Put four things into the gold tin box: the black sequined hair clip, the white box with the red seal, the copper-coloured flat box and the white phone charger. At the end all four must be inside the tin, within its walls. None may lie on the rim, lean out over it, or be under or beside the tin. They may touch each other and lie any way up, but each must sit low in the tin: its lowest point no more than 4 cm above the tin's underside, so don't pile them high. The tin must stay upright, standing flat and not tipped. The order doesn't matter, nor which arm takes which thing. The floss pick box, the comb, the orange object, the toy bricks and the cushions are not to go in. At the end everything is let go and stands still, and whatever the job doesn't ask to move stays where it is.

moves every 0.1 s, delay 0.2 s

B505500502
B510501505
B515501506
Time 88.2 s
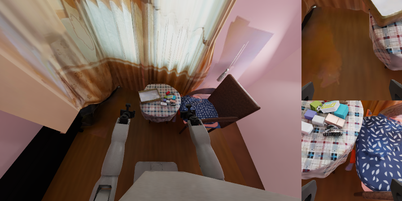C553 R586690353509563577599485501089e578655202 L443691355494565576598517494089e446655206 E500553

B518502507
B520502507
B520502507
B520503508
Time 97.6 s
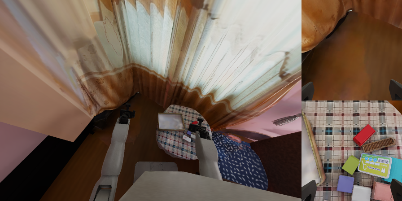C553 R607702321527580553593493464089e562650188 L443688360494565576598517493089e446652210 E500553

R516514467495508504500
R520512468495510503500
R516513469495510504500
R508518476496508506500e505498490
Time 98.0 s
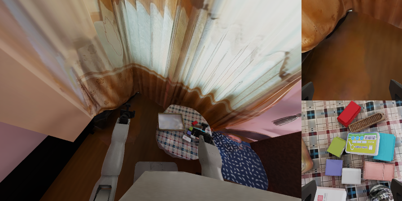C553 R613707309527585545588497453089e560649183 L443688360494565576598517493089e446652210 E500553

R507519483497507505500e514498492
R514516486497505502500
R516513488497505501500
R507510492499504502500e514499496
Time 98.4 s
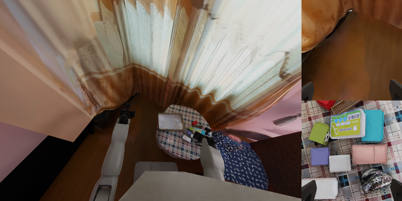C553 R616713301525589538583501444089e560649181 L443688360494565576598517493089e446652210 E500553

R502507495499503501500e519498493
R503505500
R510506499
R505508501e520499498
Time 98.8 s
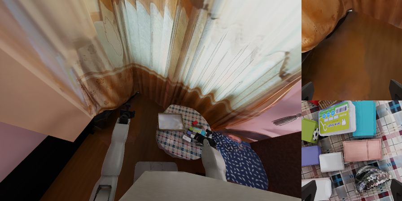C553 R617716298525590536580502440089e565648180 L443688360494565576598517493089e446652210 E500553

R503507502e523498497
R506505503
R509506500
R503505499
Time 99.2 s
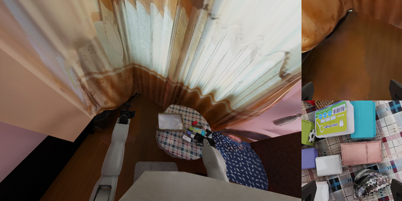C553 R619719299525590536580502440089e570648179 L443688360494565576598517493089e446652210 E500553

Re509499498
Re508498498
hold
R502500499
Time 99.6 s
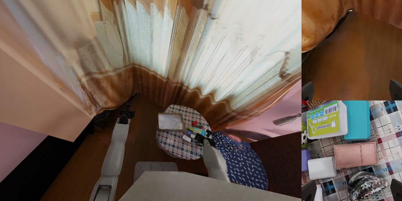C553 R620721299526590535579501439089e573648179 L443688360494565576598517493089e446652210 E500553

hold
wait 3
R509510505504497504500
R517519510507495508500
R524521507505495507500
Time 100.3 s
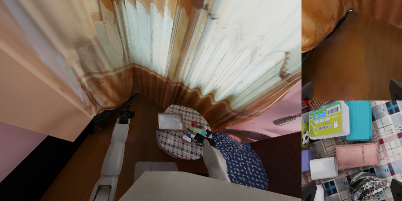C553 R620721300524590537580503440089e575648179 L443688360494565576598517493089e446652210 E500553

R521517506502498503500e535495506
R509514509502499502500e525497508
R502511510502498501500
R502508510
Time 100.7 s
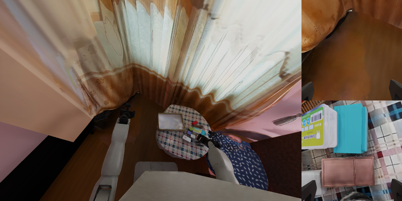C553 R627730301516589543582513444089e586647180 L443688360494565576598517493089e446652210 E500553

R501507508501499502500
R501506507e512498507
R503505507e513498506
R505504506501499500500
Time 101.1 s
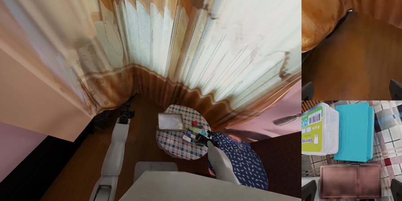C553 R627734304513589544582515445089e590646182 L443688360494565576598517493089e446652210 E500553

R504504506
R502503506
R499501505
R498499504
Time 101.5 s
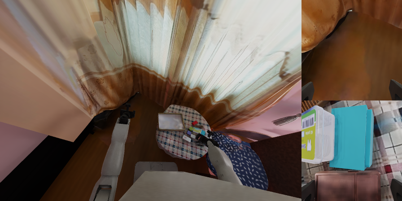C553 R629736305513588545582516445089e593646184 L443688360494565576598517493089e446652210 E500553

R499499503
R499499503
R499499503
R499499502
hold
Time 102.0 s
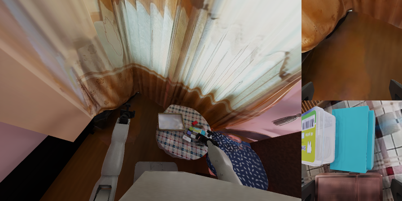C553 R629736305513588545582516446089e594646184 L443688360494565576598517493089e446652210 E500553

hold
hold
R500500500500499501460
R500500500500499501460
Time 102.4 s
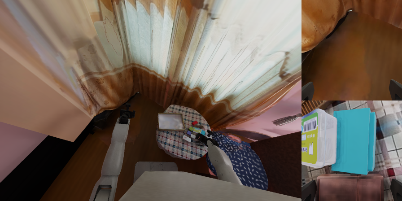C553 R629736306513588546582516446089e594646185 L443688360494565576598517493089e446652210 E500553

R501500499500500500460
R501500499500501500460
R500500499500500500460
hold
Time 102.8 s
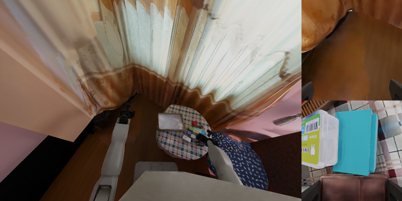C553 R629736306512588546583517447075e594646185 L443688360494565576598517493089e446652210 E500553

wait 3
R499498499
R498496498
R499483497
R499470497
R495454503499497499490
R489447508498494499490
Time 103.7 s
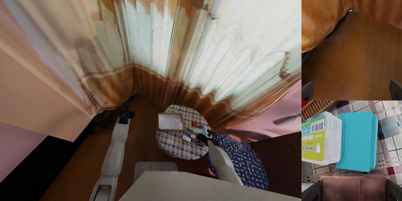C553 R628732306512588546583517447075e594645183 L443688360494565576598517493089e446652210 E500553

R481460518499493499490e520494503
R477478524499493499490e523496512
R480485526499493497490
R491487519500497498490
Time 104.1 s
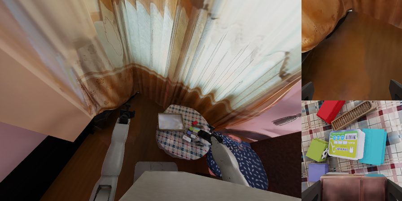C553 R622716310509589545587515453075e597644181 L443688360494565576598517493089e446652210 E500553

R485494520500496499490e514498517
R477499523499495499490e518498523
R475498528499493498490
R492493525500497497490
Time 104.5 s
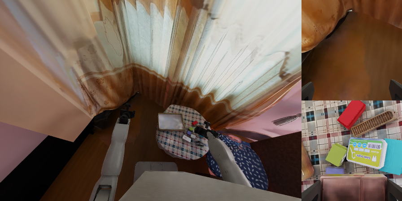C553 R614714317507590544590513459075e602644187 L443688360494565576598517493089e446652210 E500553

R487494524500497498490
R480498524499495498490e514497528
R473501526498494499490e517495532
R486495524500495499490
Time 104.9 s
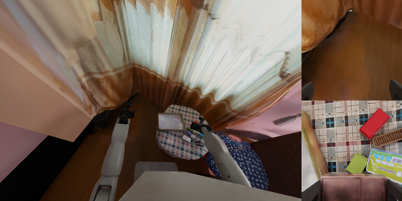C553 R607713327507590544593510464075e604645196 L443688360494565576598517493089e446652210 E500553

R497491527501497496490
R486495527500496497490
R474499528499495498490e506497535
R477498521499496500490e511494528
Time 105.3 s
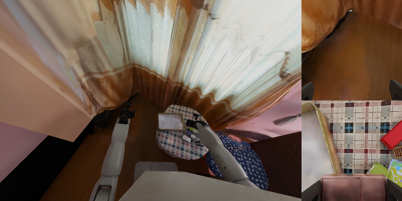C553 R600713336506590543595508471075e608644206 L443688360494565576598517493089e446652210 E500553

R486494524500496499490
R493492530501496496490
R480495532500495497490
R478497522500496500490e502494529
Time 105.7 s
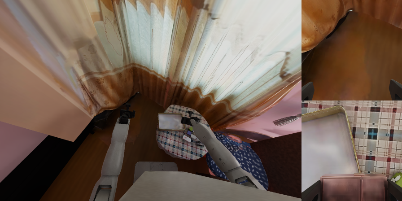C553 R590714344503591542597507477075e609643217 L443688360494565576598517493089e446652210 E500553

R476497522500496500490e504493530
R483497526500495497490
R486496533500495496490
R485494527500497499490
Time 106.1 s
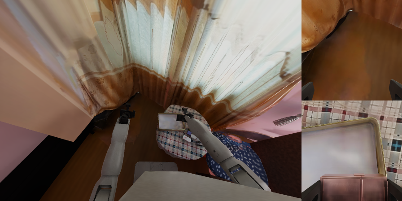C553 R579715351501591541599506485075e609642228 L443688360494565576598517493089e446652210 E500553

R480507521500496500490e497493528
R479521517500494499490e497491530
R486527516499494498490
R499511518500498498490
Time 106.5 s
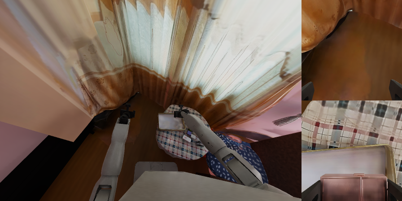C553 R572717361500591541600503492075e606640239 L442688360494565576598517493089e446652210 E500553

R499509513
R497512507
R495516502e497497510
R496515499e498497508
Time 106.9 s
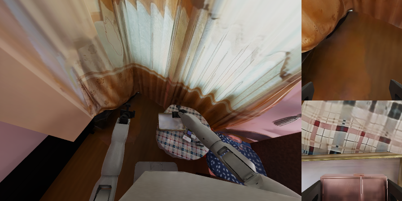C553 R572724365501591540600501495075e604638246 L443688360494565576598517493089e446652210 E500553

R499511501500499500490
R503506506
R501504505
R499504503
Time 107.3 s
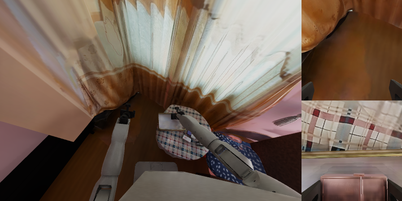C553 R570731364500592540600502496075e602638248 L443688360494565576598517493089e446652210 E500553

R496506502
R495507501
R496504502
R497500502500499500517
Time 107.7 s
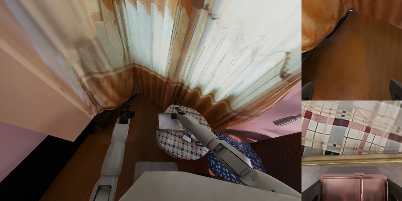C553 R572734365501592540600501496075e602638249 L443688360494565576598517493089e446652210 E500553

R498498503500499500517e502497504
R499498503500500500515
R500497503
R503499501
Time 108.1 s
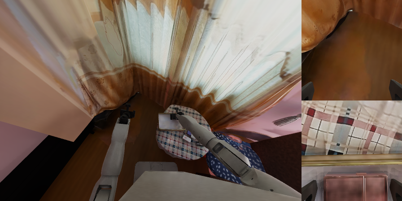C553 R570735365500592540600501497088e601638250 L443688360494565576598517493089e446652210 E500553

R502499500
hold
hold
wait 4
R501484500
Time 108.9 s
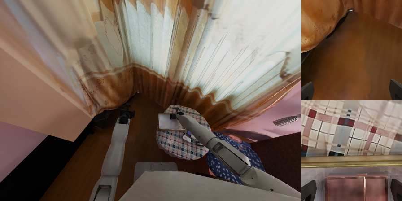C553 R570734365500592540600501497089e602637250 L443688360494565576598517493089e446652210 E500553

R501469500
R504457493500494500500
R508456483500488500500
R516471472499486499476
R522487465499486499476
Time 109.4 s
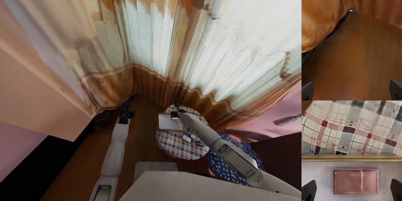C553 R570721365498591540600502501089e609635247 L443688360494565576598517493089e446652210 E500553

R520497466498488498488e545476487
R518501464498488498500e542474489
R518497469499487500500
R518491478501488500500
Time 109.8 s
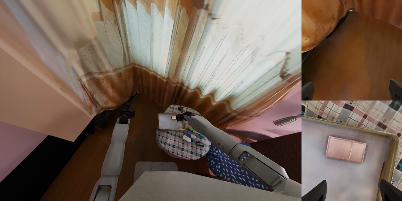C553 R576716351492593537598501520064e626628240 L443688360494565576598517493089e446652210 E500553

R521496474500488498500
R519499468499487499500
R515499469499488500500
R517498470500488499500
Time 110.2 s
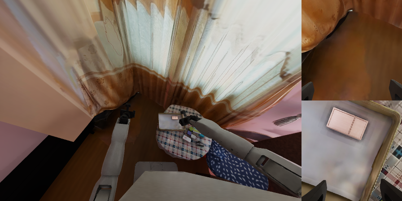C553 R582714340485593535593501537064e639619236 L443688360494565576598517493089e446652210 E500553

R517499467500487499500e526472491
R516500468499488499500e523473492
R519498470499488499500
R518494475501487499500
